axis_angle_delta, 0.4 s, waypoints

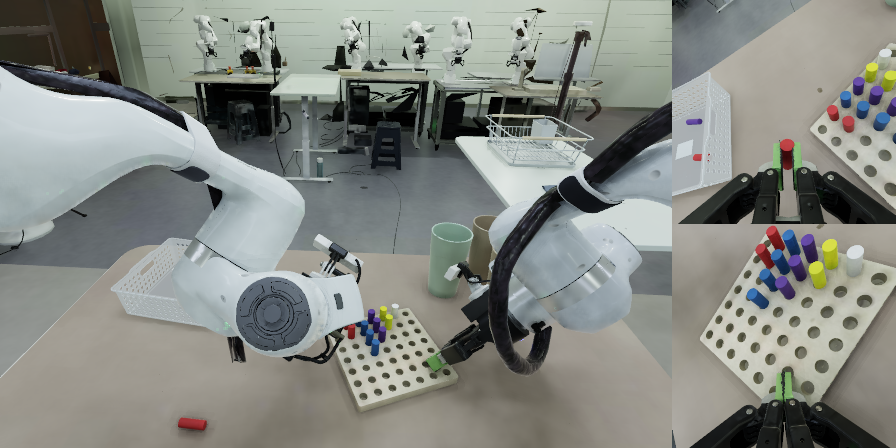R 399 -169 31, 4 65 -76, 79 -49 -38, 0. L 444 54 98, 76 -1 -65, -31 -88 -35, 12. Camera -87 -11 565, 88 4 -48, 5 -100 1

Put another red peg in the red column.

right position: -0.1 -0.1 -0.1; rotation: -0.97 0.06 0.23 0.7
left position: -1.4 -4.7 -1.7; rotation: -0.86 -0.51 -0.07 13.0; gripper: 0.0
